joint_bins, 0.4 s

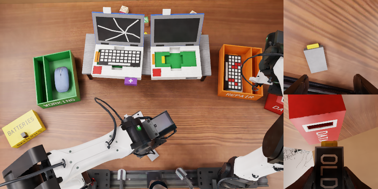R joints -17 99 73 -60 48 -78, 271 -465 160, -18 -72 -67, 89 -41 20, 33. L joints -62 84 50 -45 3 -92, 118 6 79, 3 -20 -98, 49 -85 19, 55. Camera 24 27 902, 31 1 -95, -2 -100 -2

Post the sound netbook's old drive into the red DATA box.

128 128 128 128 128 128 0 121 133 125 132 123 107 152
